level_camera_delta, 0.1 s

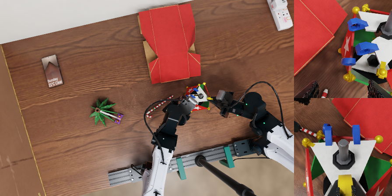R 277 908 110, -79 49 36, 42 1 91, 10. L 155 908 98, 45 62 64, 77 9 -63, 44. Camera 1043, 0 99 13, 100 0 0

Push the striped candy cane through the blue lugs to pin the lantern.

R507524499497503496490 L455504516501498518506
